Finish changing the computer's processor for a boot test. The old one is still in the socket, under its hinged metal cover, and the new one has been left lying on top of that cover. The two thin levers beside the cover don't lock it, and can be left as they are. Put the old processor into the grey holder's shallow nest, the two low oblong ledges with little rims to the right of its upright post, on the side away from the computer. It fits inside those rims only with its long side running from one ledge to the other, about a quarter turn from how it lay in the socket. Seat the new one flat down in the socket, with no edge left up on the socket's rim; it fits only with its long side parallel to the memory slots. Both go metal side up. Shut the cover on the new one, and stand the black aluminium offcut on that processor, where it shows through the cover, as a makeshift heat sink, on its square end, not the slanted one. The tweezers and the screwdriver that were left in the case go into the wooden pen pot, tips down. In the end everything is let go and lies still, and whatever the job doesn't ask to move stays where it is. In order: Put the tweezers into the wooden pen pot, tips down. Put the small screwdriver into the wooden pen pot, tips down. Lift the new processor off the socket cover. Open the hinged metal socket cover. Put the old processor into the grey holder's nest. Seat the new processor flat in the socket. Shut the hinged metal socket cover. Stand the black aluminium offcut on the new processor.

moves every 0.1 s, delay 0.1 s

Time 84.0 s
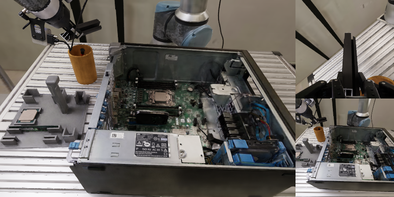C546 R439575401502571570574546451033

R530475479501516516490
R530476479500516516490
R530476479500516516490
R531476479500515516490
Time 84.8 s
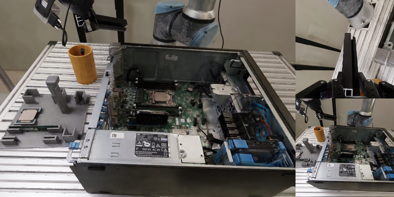C546 R460559387502571570531566432033

R531476479500515516490
R531476479500516516490
R531476480500516516490
R531476479501516516490
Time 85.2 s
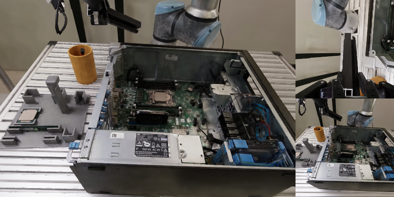C546 R473550379501572570500570428033

R531476479501515515490
R531477479500515515490
R531477480500516516490
R530477479500516516490
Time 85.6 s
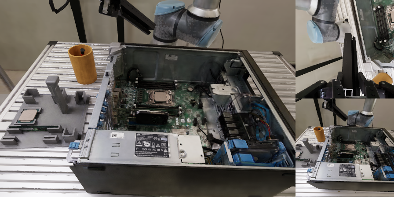C546 R483542373501571570476568431033

R529478480501515515490
R528479481500514514490
R523483485500512512490
R518486487500509510490
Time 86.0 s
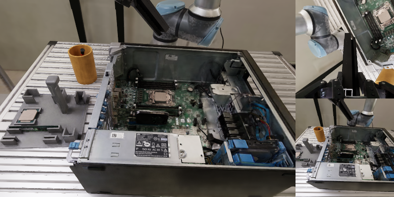C546 R495534365501571570448560439033

R510492493500505505490
R504496497
hold
hold
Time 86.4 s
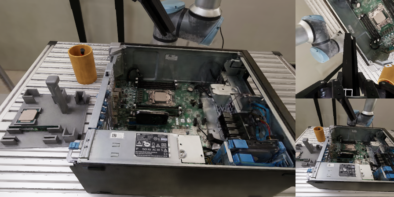C546 R498531362500572570441556443033

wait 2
R501502500500501501490
R502507498500503503490
R505516496501507507490
R508526494501510510490
R511534494501514513490
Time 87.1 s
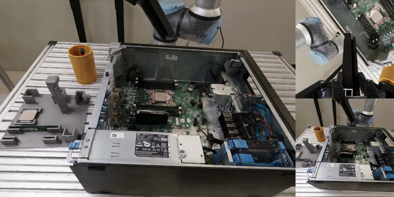C546 R499534362500571570435553446033

R513540494500516516490
R516543495501518518490
R518546496501519519490
R519546498501519519490
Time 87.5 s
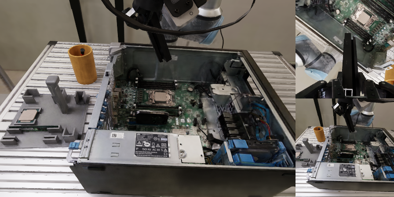C546 R504548360500571570416538461033

R519546500501519519490
R519545502501518518490
R518541504501518517490
R517536505501516515490
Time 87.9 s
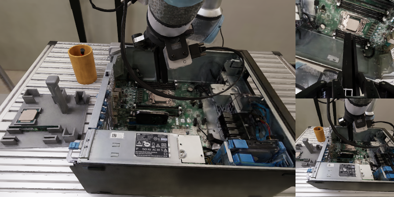C546 R510564360500571570403517483033

R515530505501513513490
R512523505501509510490
R508515504500506506490
R504507502500503502490
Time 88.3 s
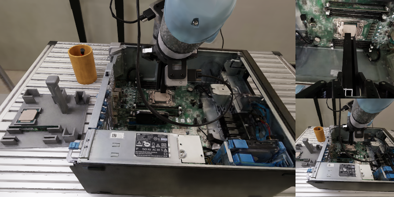C546 R515574362500571571400501498033

R501503501
hold
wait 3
R500505500
R500510499
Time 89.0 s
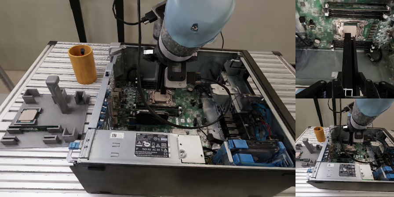C546 R516575362500571571400501500033

R500510499
R501507500
R501505500
R501507500
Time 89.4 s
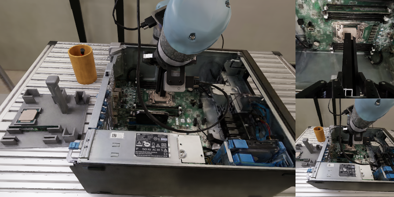C546 R516578362500571571400501500033

R500506500
R501505500
R501502500500499500525
R501501500500499500525
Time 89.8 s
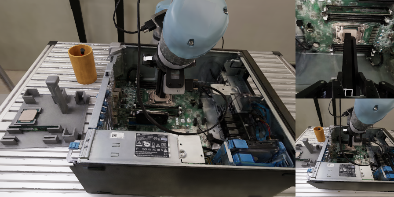C546 R516580362500571571400501500033

R500500500500499500525
R500500500500500500518
R500500500500500500505
hold
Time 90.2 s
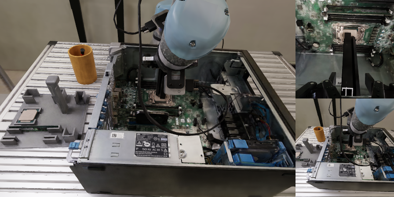C546 R516580362500571571400501499058

R500492495
R500485489
R500476483
R500474483
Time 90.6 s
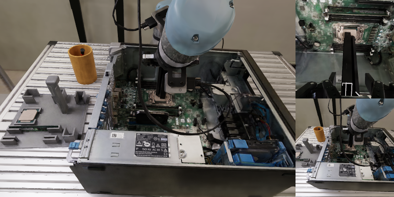C546 R516577360500571571400501499058

R500469484
R500466485
R500462488
R500459490
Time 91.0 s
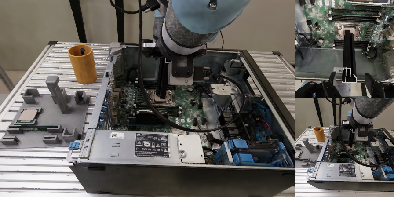C546 R516565354500571571400501499058

R500463493
R500468493
R500483496
R500492498
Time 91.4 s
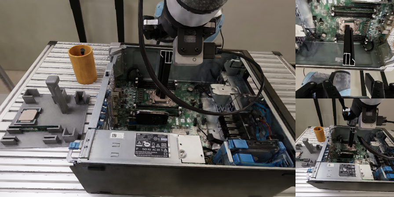C546 R516553351500571571400501499058

hold
hold
hold
hold
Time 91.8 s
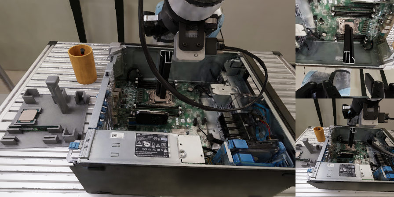C546 R516552351500571571400501499058

hold
hold
hold
hold
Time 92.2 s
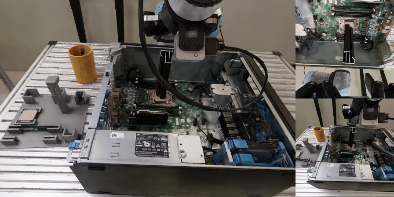C546 R516552351500571571400501499058

hold
hold
hold
hold
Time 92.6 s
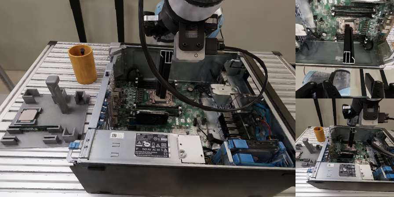C546 R516552351500571571400501499058

done
